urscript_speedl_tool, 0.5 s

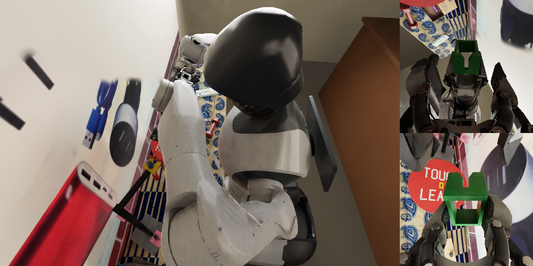R -128 589 542, -41 54 -74, -89 -41 20, 48. L -122 551 492, -25 78 58, -90 -40 16, 68. Camera 1055, 0 82 57, 100 0 0

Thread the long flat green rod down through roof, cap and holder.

speedl(in_tool([0.000, 0.000, 0.000, 0.00, 0.00, 0.00]), a=5) # right
rq_move(249) # right
speedl(in_tool([0.020, -0.004, -0.105, 0.17, -0.10, -0.56]), a=5) # left
rq_move(111) # left
